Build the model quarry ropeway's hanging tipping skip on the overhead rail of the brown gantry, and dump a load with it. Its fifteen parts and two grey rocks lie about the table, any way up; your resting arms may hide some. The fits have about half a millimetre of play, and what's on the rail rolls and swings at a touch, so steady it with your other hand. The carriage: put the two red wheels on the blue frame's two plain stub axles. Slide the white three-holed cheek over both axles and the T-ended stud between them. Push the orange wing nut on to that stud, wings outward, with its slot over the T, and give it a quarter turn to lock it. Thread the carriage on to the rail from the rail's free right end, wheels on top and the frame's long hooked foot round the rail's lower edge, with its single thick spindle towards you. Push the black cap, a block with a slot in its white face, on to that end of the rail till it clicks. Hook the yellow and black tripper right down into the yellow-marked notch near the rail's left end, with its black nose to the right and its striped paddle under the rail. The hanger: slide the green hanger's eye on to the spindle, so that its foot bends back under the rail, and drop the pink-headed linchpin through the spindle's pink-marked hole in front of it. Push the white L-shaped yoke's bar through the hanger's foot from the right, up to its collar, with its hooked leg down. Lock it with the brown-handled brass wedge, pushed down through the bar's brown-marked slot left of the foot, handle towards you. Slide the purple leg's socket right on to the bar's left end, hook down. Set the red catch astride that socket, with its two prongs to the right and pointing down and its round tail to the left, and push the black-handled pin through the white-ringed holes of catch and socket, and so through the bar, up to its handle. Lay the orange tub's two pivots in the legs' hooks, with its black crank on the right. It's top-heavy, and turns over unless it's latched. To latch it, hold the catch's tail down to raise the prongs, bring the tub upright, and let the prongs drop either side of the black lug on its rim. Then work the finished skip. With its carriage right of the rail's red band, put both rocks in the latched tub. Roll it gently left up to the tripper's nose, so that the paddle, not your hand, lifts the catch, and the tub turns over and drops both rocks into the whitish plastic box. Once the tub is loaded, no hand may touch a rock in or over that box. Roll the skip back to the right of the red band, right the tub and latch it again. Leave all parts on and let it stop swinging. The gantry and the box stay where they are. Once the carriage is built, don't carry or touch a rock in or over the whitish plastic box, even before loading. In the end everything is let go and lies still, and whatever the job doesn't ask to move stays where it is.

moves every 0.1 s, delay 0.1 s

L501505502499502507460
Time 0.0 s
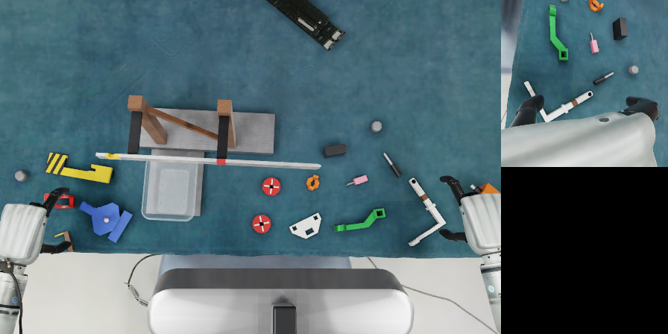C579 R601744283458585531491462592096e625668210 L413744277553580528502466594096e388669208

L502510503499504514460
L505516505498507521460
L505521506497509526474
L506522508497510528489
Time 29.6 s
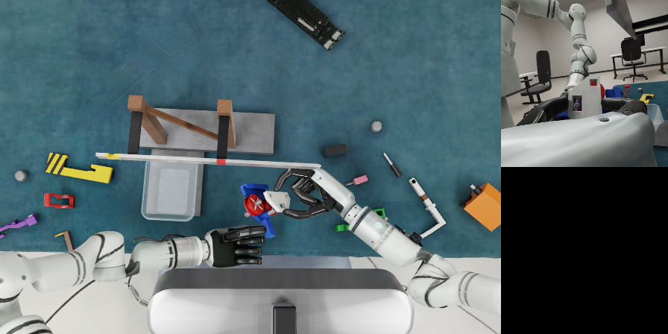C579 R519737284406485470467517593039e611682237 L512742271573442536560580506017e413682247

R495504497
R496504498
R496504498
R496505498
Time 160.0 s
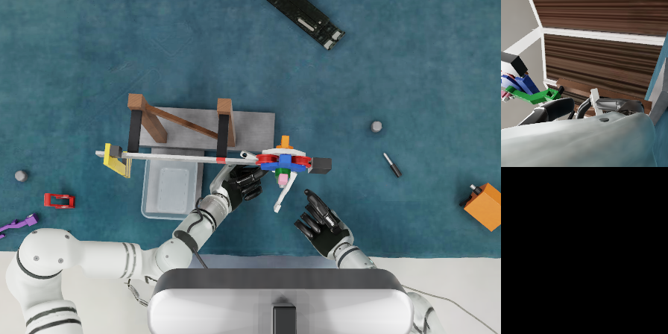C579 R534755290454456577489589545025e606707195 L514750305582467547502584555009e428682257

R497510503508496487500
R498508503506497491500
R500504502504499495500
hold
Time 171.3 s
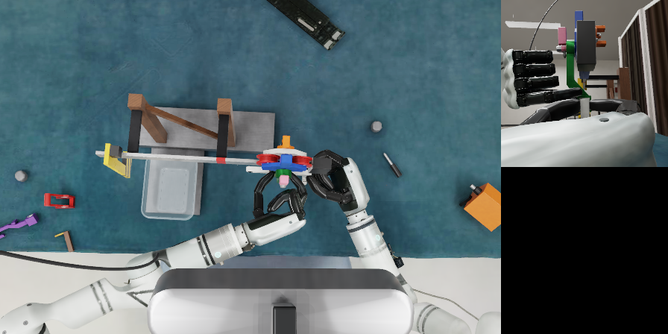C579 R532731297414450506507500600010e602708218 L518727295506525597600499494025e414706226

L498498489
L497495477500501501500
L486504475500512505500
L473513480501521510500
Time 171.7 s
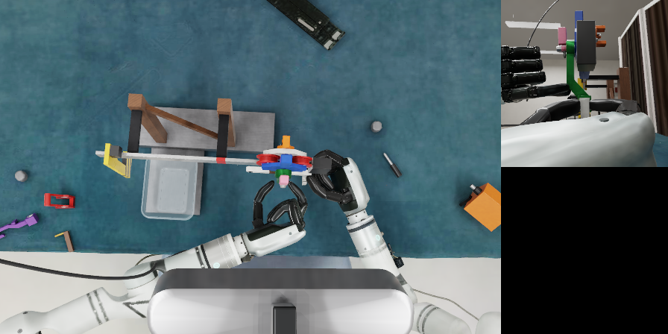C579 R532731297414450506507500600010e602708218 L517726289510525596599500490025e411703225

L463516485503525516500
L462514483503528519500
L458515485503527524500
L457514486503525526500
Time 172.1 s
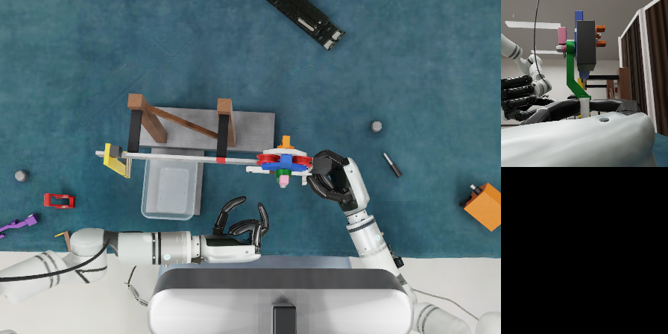C579 R532731297414450506507500600010e602708218 L502733282536530588587523456025e404675240

L456514487501523528500
L455514488500522529500
L456513488500522529500
L456514489499522530500
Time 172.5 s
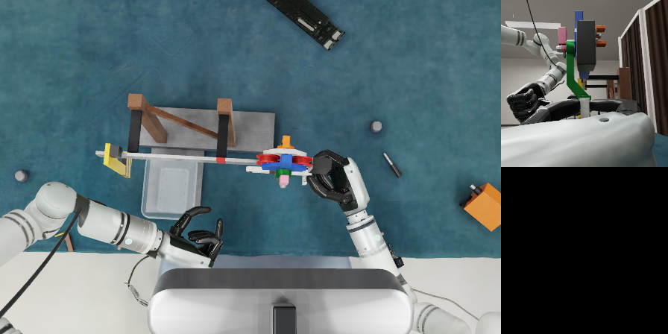C579 R532731297414450506507500600010e602708218 L484739277547548574554551433025e411651249

L456514489498521531500
L456514490498521531500
L455515490497521530500
L455516489496521530500
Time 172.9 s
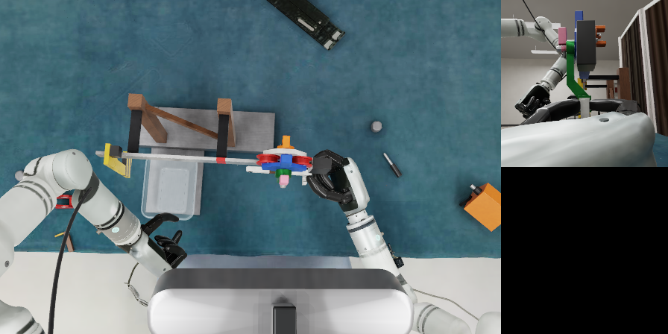C579 R532731297414450506507500600010e602708218 L465746272540570559506562422025e426640256

L456517488496521530500
L456517488496521530500
L455519488496522529500
L455520488496522528500
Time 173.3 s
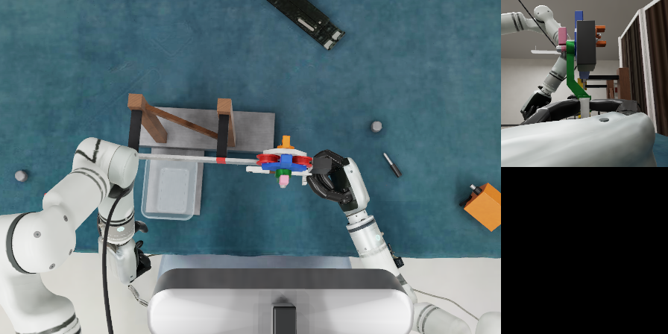C579 R532731297414450506507500600010e602708218 L447753267520587546458550424025e444641261

L456521487498522528500
L457522486499523527500
L461522486499523524500
L464522488500521522500
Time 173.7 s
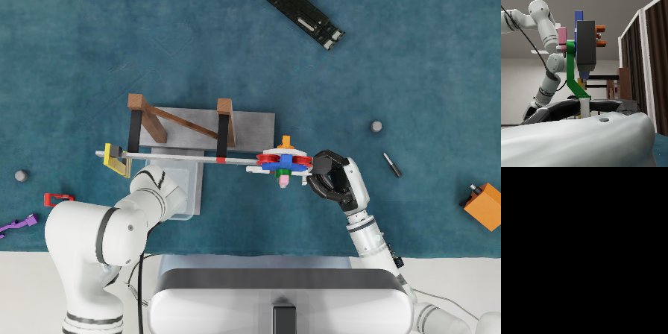C579 R532731297414450506507500600010e602708218 L429762262497591541423524441025e462652263

L471519489501517517500
L476517490501515514500
L483512492501512510500
L488510494501509507500
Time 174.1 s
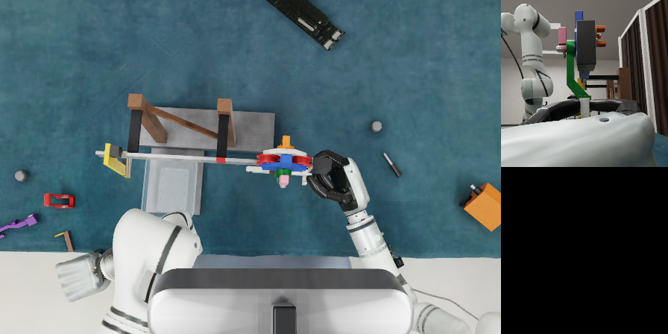C579 R532731297414450506507500600010e602708218 L417769257485588546408505461025e476668259

L493505498501505504500e502513497
L498502500e497504501
hold
hold
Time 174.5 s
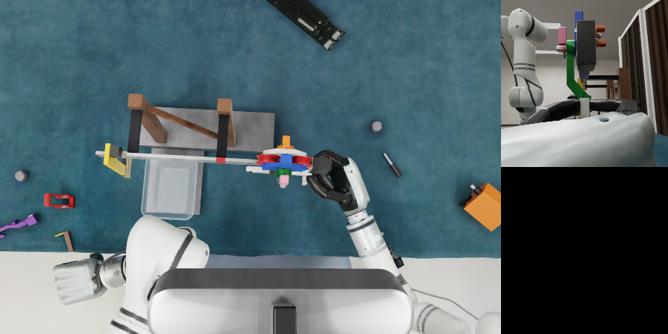C579 R532731297414450506507500600010e602708218 L415771256484587547406501467025e478673258

hold
L490502504
L480505506
L475507508
L476510509
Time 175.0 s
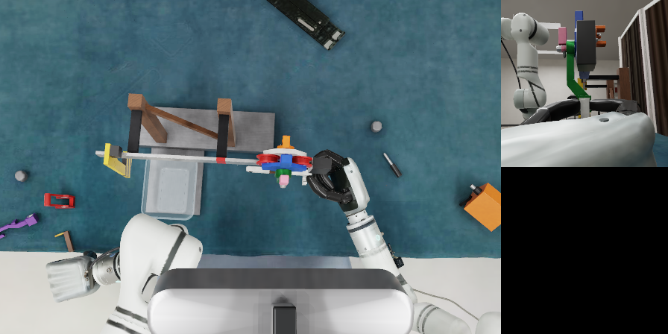C579 R532731297414450506507500600010e602708218 L410773258484587547406501467025e475675258

L484515510
L491520509
L495517505
L496512503
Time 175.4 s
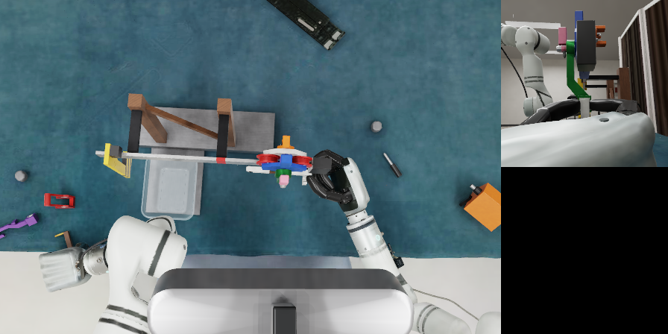C579 R532731297414450506507500600010e602708218 L404779262484586548406501467025e469681259

L498507501499499501480
L499505499499499501480e491506500
L499502498500500500484e493502501
L500501498500500499494
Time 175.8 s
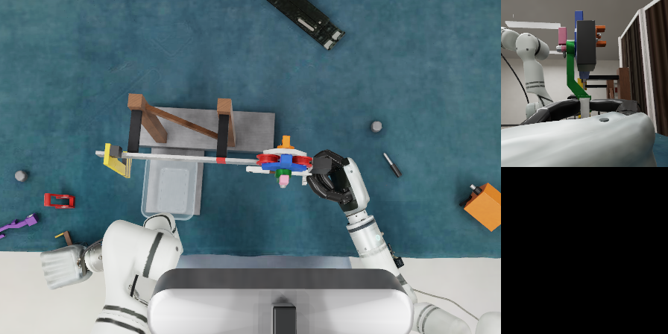C579 R532731297414450506507500600010e602708218 L403782263483586547406500466010e467684258

L501501499
hold
hold
L501494500
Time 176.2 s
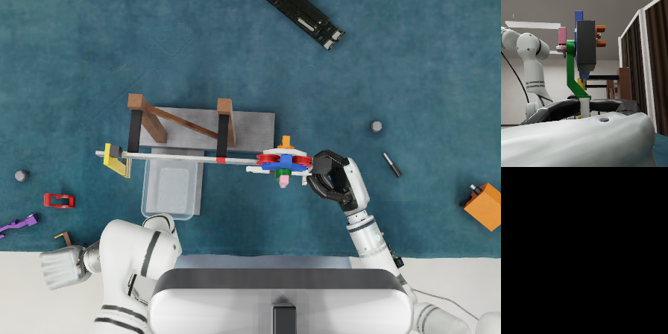C579 R532731297414450506507500600010e602708218 L403782263483587547406500466010e466683259

L501486500
L499480501
L499479502
L500487503
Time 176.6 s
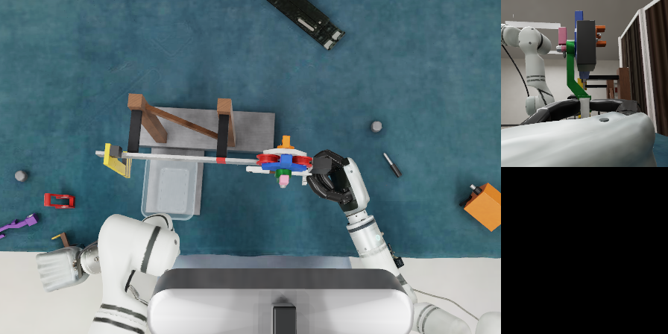C579 R532731297414450506507500600010e602708218 L403776262484587547406501466010e467679260

L501495503
hold
hold
hold
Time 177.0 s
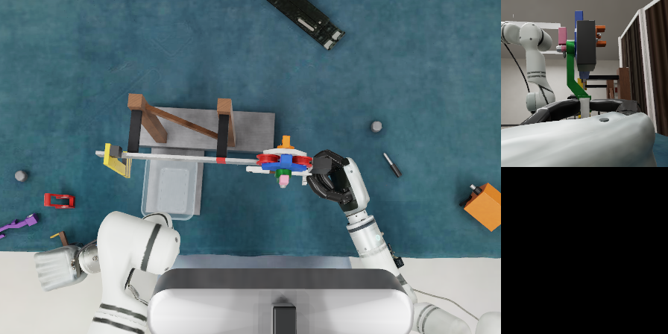C579 R532731297414450506507500600010e602708218 L404774263484587547406501466010e468675261

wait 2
L506494509500500498496
L513488517500500495496
L525480526502499490496
L535475529503499486496
L543472529505501482496
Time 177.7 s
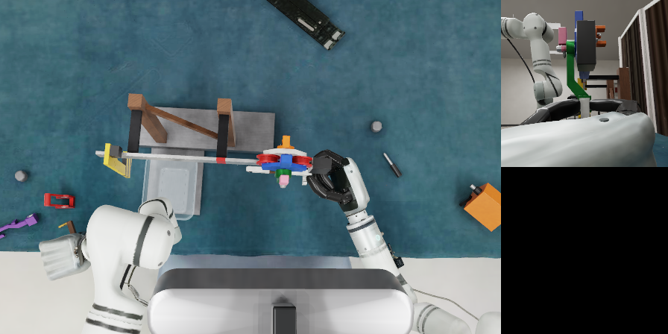C579 R532731297414450506507500600010e602708218 L411769270493588547407511466010e466665262

L548470525505502479496
L551470519504503477496
L552470516505503477496
L553470510506504477496
